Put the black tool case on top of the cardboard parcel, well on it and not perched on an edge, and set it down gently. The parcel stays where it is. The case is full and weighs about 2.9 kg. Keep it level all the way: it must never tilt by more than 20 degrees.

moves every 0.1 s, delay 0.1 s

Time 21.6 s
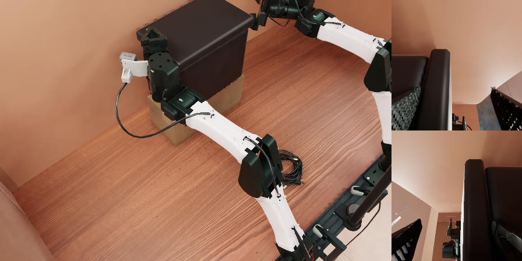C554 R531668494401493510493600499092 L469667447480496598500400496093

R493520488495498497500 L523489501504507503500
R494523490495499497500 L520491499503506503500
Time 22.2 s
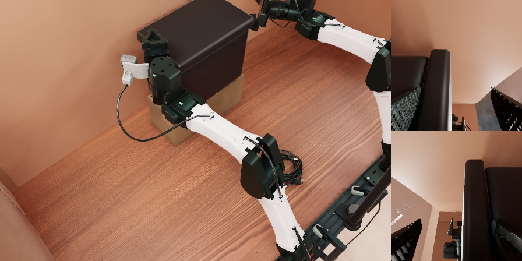C554 R532668493401491510491600501092 L470667447480493598501400493093

R493535499493500493500 L507511503499503500500
R494538502492501492500 L502518503497502499500
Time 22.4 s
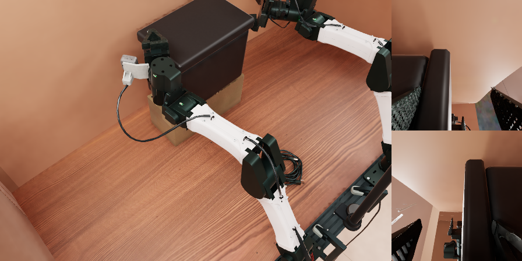C554 R532668493401490510490600501092 L470667446480492598501400492093

R494540504492501492500 L498523503496501498500
R495542505492501492500 L495526504496500497500
R495544506492501491500 L493529504495500496500
R495545507492502491500 L491532503495499496500
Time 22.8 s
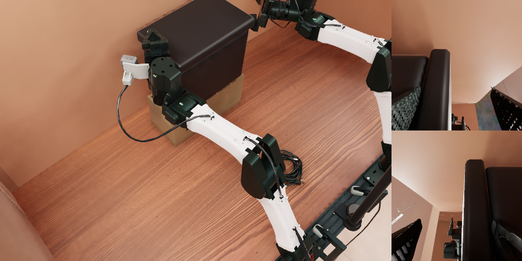C554 R532668493401490510490600501092 L470667446480492598501400492093

R495546508491502491500 L490534503495499496500
R496547509491502490500 L488537503494498495500
R496548510491502490500 L486539503494498494500
R496549511491502490500 L485541503493498494500
R496550511491502490500 L484543503493498494500
R496550511491502490500 L484543503493498494500
R496550511491502490500 L484543503493498494500
R496550511491502490500 L484543503493498494500
R496550511491502490500 L485543504493498494500
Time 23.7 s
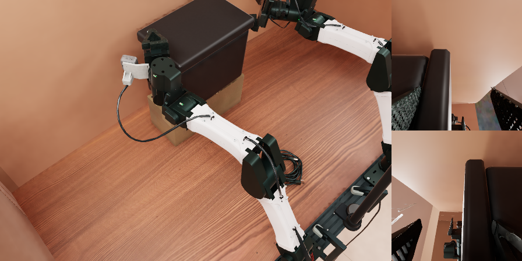C554 R532668493401490510490600501092 L470667446480492598501400492093

R496549511491502490500 L484543503493498494500
R495548511491502491500 L484542503493497494500
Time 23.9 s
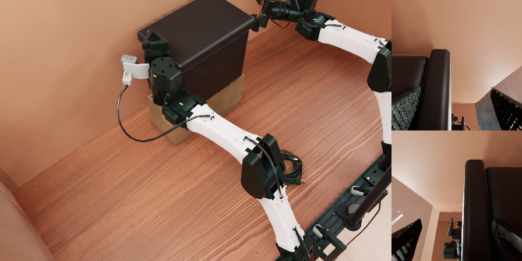C554 R532668493401490510491600501092 L470667446481492598501400492093

R495548511491501491500 L485541503493498494500
R494547512492501491500 L486540504493498494500
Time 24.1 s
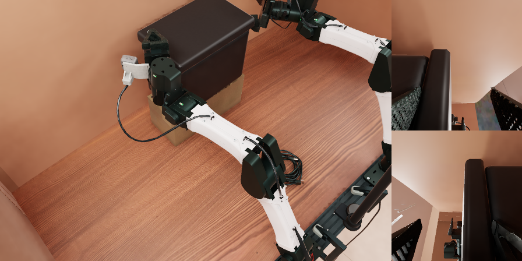C554 R533668492401491510491600501092 L470667446481492598501400492092

R493545513492501492500 L488539505494498495500
R492544512493501492500 L488539505494498495500
